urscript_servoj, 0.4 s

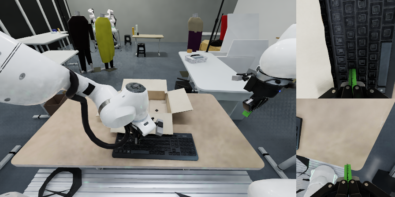R joints -1 -44 -9 -148 -6 104 -24, 314 -474 214, 0 0 -100, 34 -94 0, 0. L joints -40 0 -15 -140 5 141 36, 290 24 29, 5 0 -100, -100 3 -5, 0. Camera -53 -23 574, 79 -1 -61, 0 -100 2
servoj([-0.0203, -0.7659, -0.1549, -2.5915, -0.1077, 1.8176, -0.4156]) # right
rq_move(255) # right
servoj([-0.6976, -0.0043, -0.2544, -2.4412, 0.0919, 2.4567, 0.6264]) # left
rq_move(255) # left

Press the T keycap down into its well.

rq_move(254) # right
servoj([-0.6936, -0.0162, -0.2493, -2.4162, 0.0872, 2.4227, 0.6498]) # left
rq_move(182) # left
